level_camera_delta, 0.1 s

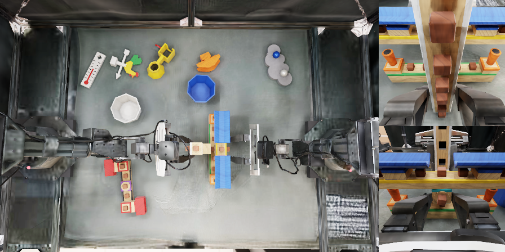R 109 791 6, -97 23 0, 0 -1 100, 31. L 10 786 7, 86 51 0, 0 0 -100, 31. Camera 864, 1 100 10, 100 -1 0

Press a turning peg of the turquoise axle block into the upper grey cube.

R496495500500500502487 L500500500500500500487
